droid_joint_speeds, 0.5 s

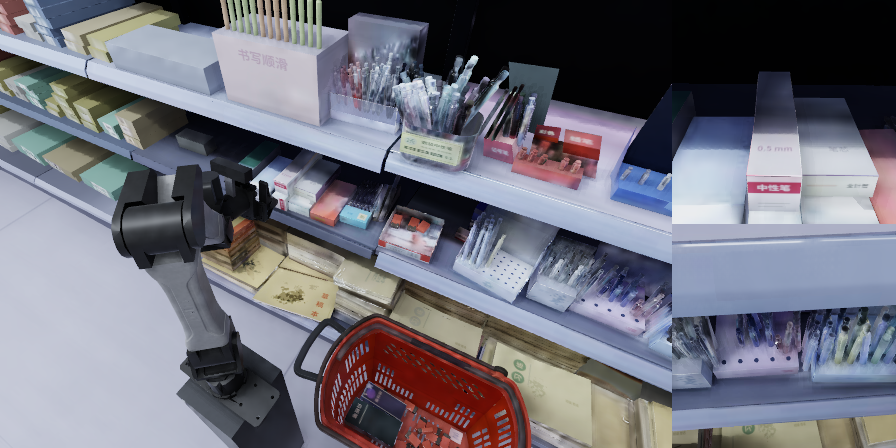R joints 0 72 72 -40 1 0, 341 -313 811, 76 -3 -65, -2 -100 2, 73. L joints 43 97 33 49 37 10, 367 508 661, 97 7 -22, 7 -100 0, 61. Camera -102 -9 1287, 57 37 -73, 53 -85 -1

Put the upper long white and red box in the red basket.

[0.00, 0.00, 0.00, 0.00, 0.00, 0.00, 0.01, -0.13, 0.17, 0.19, 0.01, -0.13, -0.04, 0.16]
